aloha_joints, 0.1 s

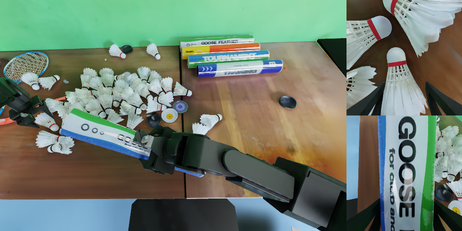R joints -19 17 64 -115 -19 8 52, 366 114 149, 27 76 -59, 96 -24 14, 64. L joints 53 -51 -79 34 -74 -21 71, 516 571 30, -14 -16 -98, -71 70 -1, 60. Torso joints 60. Base. Camera 221 24 562, 52 4 -85, 2 -100 -3
[0.925, -0.897, -1.378, 0.586, -1.288, -0.362, 1.240, 0.60, -0.333, 0.294, 1.124, -2.004, -0.333, 0.133, 0.906, 0.64, 0.060, 0.000, 0.000, 0.000]

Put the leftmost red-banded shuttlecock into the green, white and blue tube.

[0.925, -0.897, -1.378, 0.585, -1.288, -0.361, 1.240, 0.61, -0.333, 0.294, 1.124, -2.004, -0.333, 0.133, 0.906, 0.48, 0.060, 0.000, 0.000, 0.000]
